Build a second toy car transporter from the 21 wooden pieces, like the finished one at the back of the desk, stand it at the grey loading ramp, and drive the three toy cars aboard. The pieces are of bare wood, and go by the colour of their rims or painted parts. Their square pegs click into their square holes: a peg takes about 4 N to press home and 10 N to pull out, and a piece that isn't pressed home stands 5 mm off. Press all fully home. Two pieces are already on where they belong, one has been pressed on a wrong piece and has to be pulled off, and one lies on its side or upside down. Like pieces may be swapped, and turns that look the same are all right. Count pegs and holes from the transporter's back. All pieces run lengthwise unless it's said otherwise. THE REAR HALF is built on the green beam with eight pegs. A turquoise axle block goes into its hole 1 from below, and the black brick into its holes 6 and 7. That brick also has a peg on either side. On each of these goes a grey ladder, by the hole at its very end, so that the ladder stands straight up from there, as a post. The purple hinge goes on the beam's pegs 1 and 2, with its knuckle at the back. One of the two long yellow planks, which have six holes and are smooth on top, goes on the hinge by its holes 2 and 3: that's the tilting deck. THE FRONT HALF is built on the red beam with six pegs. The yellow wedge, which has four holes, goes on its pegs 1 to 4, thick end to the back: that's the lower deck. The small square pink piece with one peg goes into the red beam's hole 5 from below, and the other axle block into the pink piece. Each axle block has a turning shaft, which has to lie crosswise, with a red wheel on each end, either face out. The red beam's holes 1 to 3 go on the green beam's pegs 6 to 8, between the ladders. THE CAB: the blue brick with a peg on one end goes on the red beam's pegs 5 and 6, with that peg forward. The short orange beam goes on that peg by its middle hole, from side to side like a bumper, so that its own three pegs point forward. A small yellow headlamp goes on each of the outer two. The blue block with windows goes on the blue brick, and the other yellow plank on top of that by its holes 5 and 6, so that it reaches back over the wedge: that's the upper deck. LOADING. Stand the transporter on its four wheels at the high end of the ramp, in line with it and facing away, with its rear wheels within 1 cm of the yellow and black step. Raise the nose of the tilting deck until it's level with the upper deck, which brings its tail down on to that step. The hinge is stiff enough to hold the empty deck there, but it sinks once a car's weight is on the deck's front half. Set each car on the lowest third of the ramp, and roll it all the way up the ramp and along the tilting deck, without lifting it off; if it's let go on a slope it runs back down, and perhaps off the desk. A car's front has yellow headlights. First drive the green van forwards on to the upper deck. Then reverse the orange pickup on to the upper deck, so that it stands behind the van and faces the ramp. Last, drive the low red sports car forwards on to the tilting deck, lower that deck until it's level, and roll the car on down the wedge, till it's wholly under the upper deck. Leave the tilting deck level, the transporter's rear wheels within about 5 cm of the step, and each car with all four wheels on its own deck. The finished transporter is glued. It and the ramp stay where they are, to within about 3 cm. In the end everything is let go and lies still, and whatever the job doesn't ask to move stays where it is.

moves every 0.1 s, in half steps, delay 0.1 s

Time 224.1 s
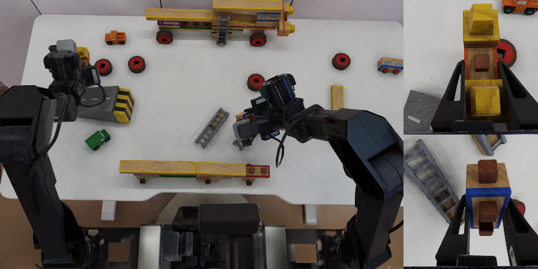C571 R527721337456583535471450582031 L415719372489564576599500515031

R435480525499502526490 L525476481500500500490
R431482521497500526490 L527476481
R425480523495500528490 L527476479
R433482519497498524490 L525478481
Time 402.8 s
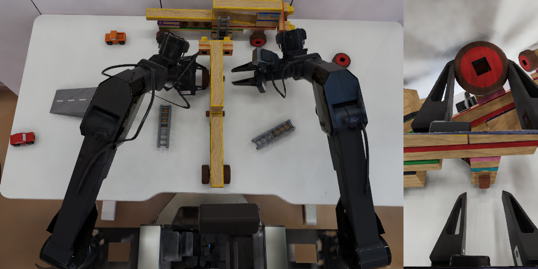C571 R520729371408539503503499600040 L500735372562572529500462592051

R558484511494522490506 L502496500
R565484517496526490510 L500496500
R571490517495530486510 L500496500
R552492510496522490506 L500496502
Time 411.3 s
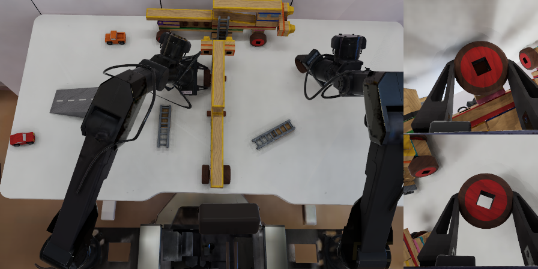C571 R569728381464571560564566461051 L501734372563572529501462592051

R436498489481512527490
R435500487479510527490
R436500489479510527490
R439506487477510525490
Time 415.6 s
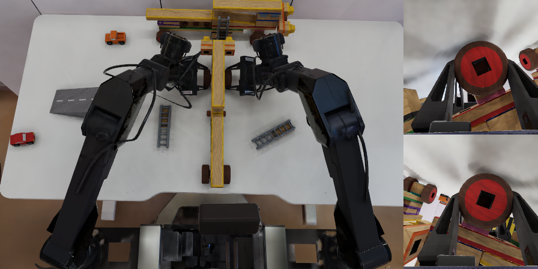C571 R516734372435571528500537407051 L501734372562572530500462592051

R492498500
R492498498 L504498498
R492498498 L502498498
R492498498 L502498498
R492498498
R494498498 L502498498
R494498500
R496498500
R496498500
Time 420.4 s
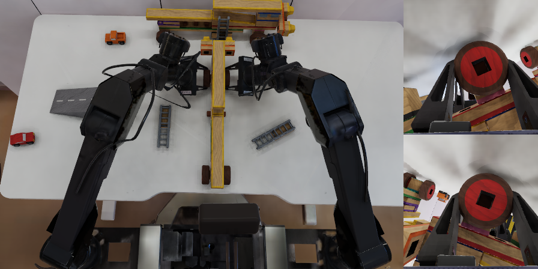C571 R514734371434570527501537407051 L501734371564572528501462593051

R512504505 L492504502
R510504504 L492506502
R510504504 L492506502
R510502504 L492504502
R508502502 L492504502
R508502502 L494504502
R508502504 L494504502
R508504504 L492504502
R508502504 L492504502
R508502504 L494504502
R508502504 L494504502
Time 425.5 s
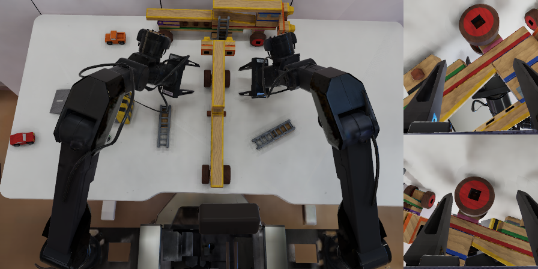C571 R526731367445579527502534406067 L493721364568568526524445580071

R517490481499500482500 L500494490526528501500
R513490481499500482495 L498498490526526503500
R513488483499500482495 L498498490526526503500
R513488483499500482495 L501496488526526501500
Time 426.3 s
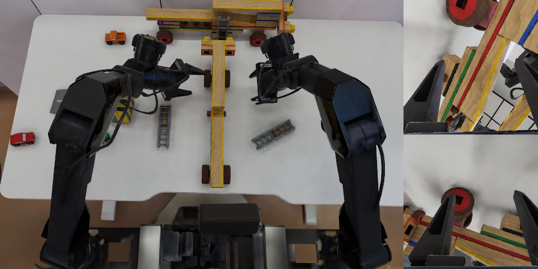C571 R533729361467591526509530405061 L495719360576561521551423538072

R511490484501498482500 L498498490528524499500
R513490485501498482495 L499500488528524501500
R511488484501498484495 L500500490528524501500
R513488485501498482500 L500500490528524499500
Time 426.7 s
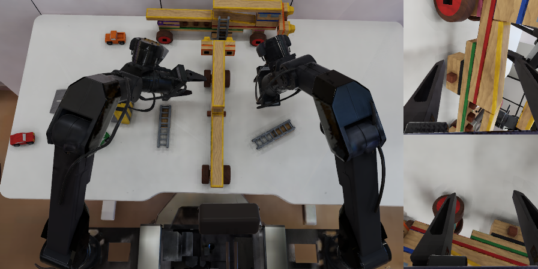C571 R537728357479595525513528405058 L495718357580557519556418511072

R513488485501498482500 L500502490528524499500
R511490484501496482500 L498504490530522499500
R513490485501496482500 L501504488530522499500
R513490483501496480500 L501506488530522499500
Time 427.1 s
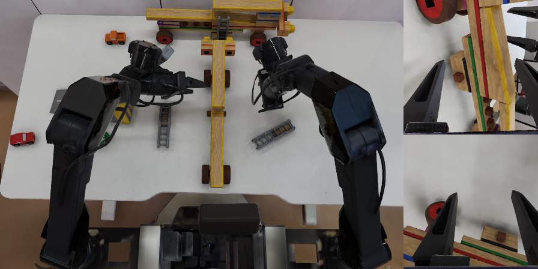C571 R540726354491597525518526405057 L496718355584552516555418483072

R513488483501496480500 L501504488530522499500
R513488483501496480500 L499506488530522499500
R513490483501496480500 L499506488528522497500
R513490483501494480500 L500506490530520497500
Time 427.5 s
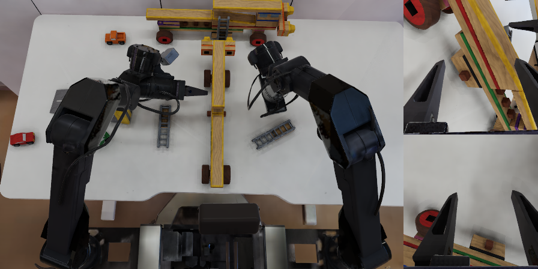C571 R544725351505597525523523405057 L497718352587548513549425456072

R513490483499494480500 L500510490530520499500
R515490481499494480500 L501512488530520499500
R515490481501494478500 L501512488530520497500
R515490481501494478500 L501512488530520497500
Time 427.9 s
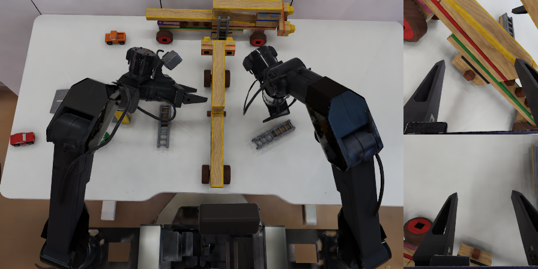C571 R547723348518595525529519406057 L497718350589544510539437432072

R515490479501494478500 L501514488530518497500
R519490479501492476500 L498514490530518497500
R519490477501492476500 L499514488530518497500
R517490477499492476500 L501514488530518495500
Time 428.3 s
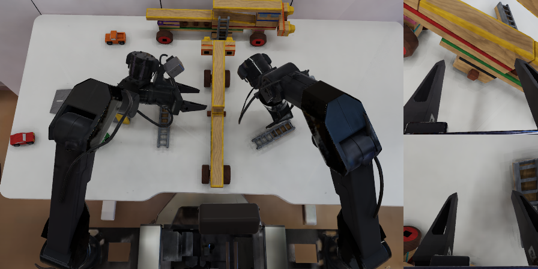C571 R551722344532591527535515408057 L498719348591540507526455415072

R517490477499492474500 L501514488530518495500
R519490477501490474500 L501516488530518497500
R519492475501490474500 L501516488532516495500
R519492477501490474500 L501516488532516495500
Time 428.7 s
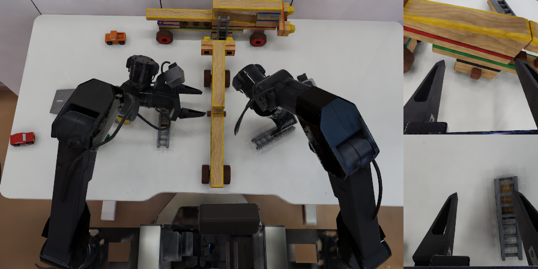C571 R556720340546584529542509410057 L498721346593535504513476404072

R515496479501490478500 L501518488526514497500
R511498484499492484500 L500516492516510497500
R506502490500496490500 L504514494510506498500
R504504494502496494500 L506516496508504500500
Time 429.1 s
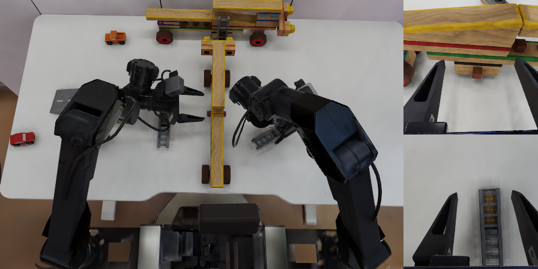C571 R559719337555577532547503412057 L499723344595532501504493400072

R504508492500496494500 L508516496508504498500
R504506492500496492500 L510518496506504498500
R504506494500496492500 L510520494506504500500
R500504496 L508514494
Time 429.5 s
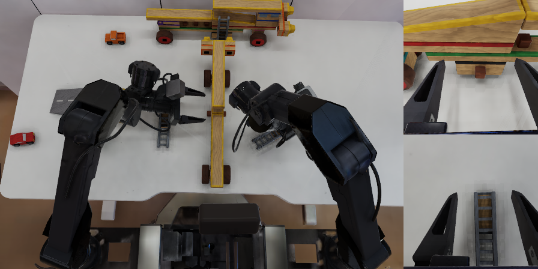C571 R560720336558574533549501413057 L500725344595531501502499400072

L504506496
L502504498
L502504498
L502504498
L502504498
L500504498
L500504500
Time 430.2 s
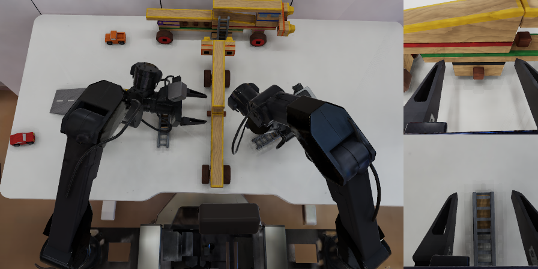C571 R560720335559573534549501413057 L500726343595531500500500400072

hold
hold
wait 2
R502526500 L504520502
R502550500 L506536504500502500500
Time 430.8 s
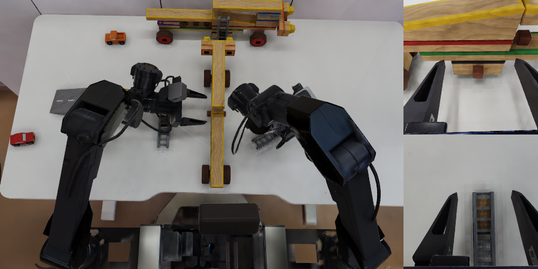C571 R560721336559573535550501413057 L501726343595531500500500400072

R506544496 L504534502
R506538496 L514522501
R504534498500502500500 L522510501
R502534500 L526508501
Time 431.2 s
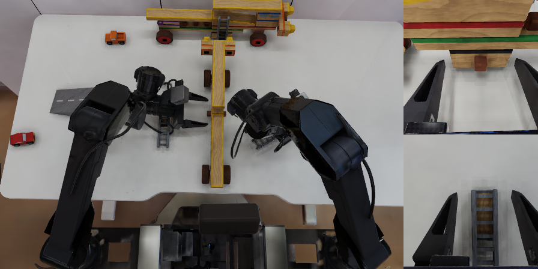C571 R560729335559573535550501413057 L502732344595532500500500400072

R504534498 L520510501
R504524498 L514508501
R504518498 L512504501
R502516500 L512502501
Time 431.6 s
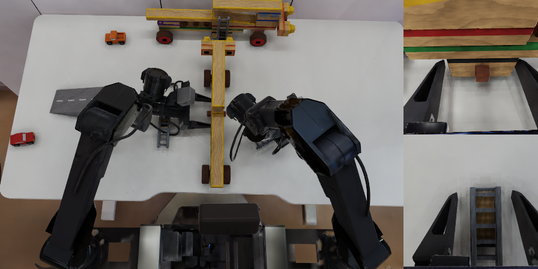C571 R560734335559573534550500413057 L506734344595532500500500400072

R502516500 L512500501
R502514498 L512500503
R504512498 L510500502
R502512500 L510500500
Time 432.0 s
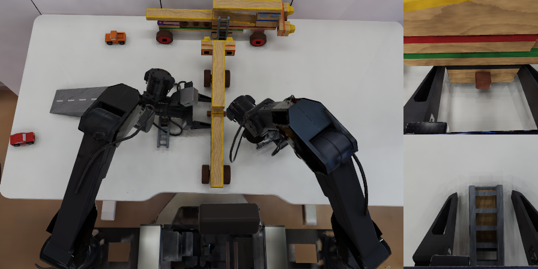C571 R560737335559573534550500413057 L508734344595532499500500400072

R502508500500502500460 L506500500500500500460
R502504500500502500460 L504498500500502500460
R502500500500502500460 L502498502502500500460
R502500500500502500470 L502498502500500500460
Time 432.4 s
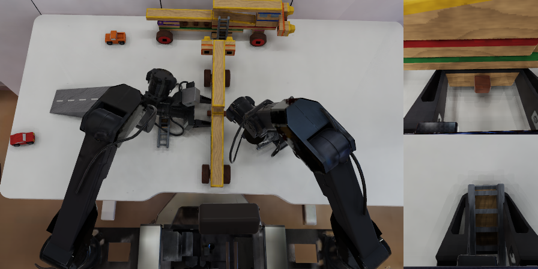C571 R560738335559573534549500413031 L509734344595532499499500400063

R502500500500502500470 L500498500500500500460
R502500502500500500470
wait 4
R498472500500502504490 L496500500
R494444502498504508490 L492500502
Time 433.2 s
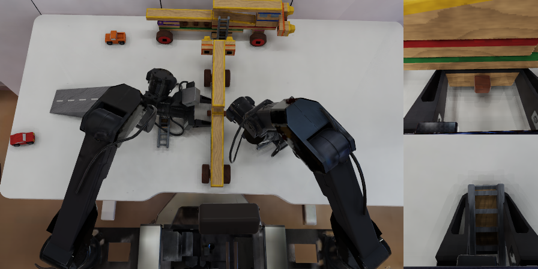C571 R560738335560573533549499413031 L509734344595532499499500400063

R482448507497510524490 L496500502
R471468513498516536490 L500500502
R473486511494518538490 L504500500
R476490509492516536490 L504500500
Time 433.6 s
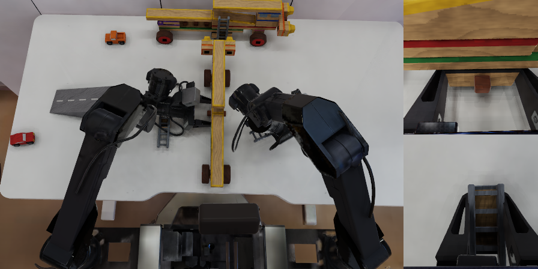C571 R556731335548583526543504410031 L509734344595532499499500400063

R475490511492516536490 L504498502
R473488513494516538490 L504498502
R473490513494516538490 L504500500
R473490511494516538490 L504500500
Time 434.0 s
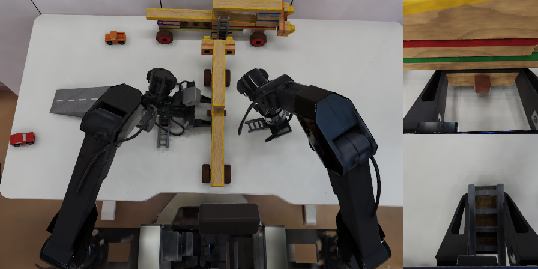C571 R551731337528595516531507405031 L509734344595532499499500400063

R471490511494514538490 L504500500
R471488513494514538490 L504500500
R471488513494514538490 L504500498
R473490513496514540490 L504500498
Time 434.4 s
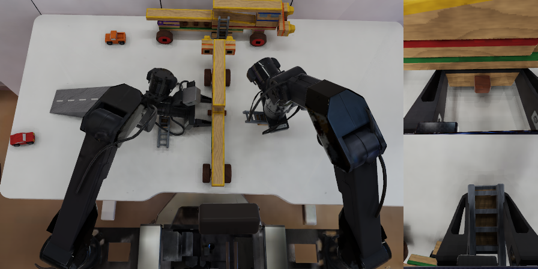C571 R545730338503600509520508402031 L509734344595532500500500400063

R473490513496512540490
R476490509494512538490
R474492509492510538490
R474490509492508540490
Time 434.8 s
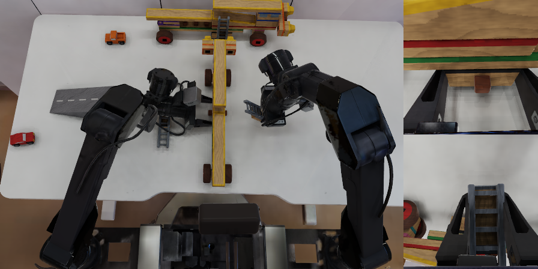C571 R538728340476597505510508401031 L509734344595532500500500400063

R473492511494508540490
R474494509494510538490
R474496507492508538490
R472496507492506538490
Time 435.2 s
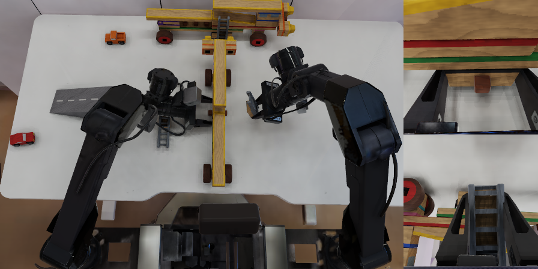C571 R532726342450586503503506400031 L509734344595532500500500400063

R472500509494504538490
R474500507494502536490
R484502503495502524490
R490510502498502510490
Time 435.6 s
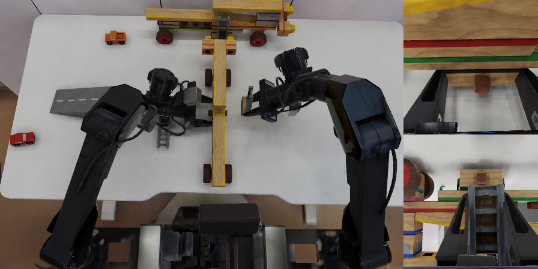C571 R526725343430571502500502400031 L509734344595532500500500400063

R488510501
R486510499
R484510497498498504490
R482510495
